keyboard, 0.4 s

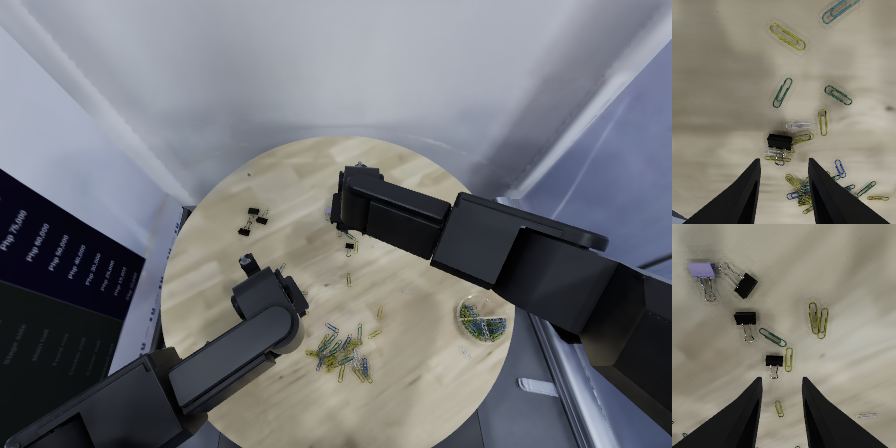R 37 583 309, -1 100 1, 100 1 -9, 31. L -108 583 121, 0 100 2, 83 -1 55, 37. Base. Camera 647, -1 87 49, 100 1 0

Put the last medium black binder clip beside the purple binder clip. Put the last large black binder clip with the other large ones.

R> d3 f21 w3 i1 l1 L> d2 f19
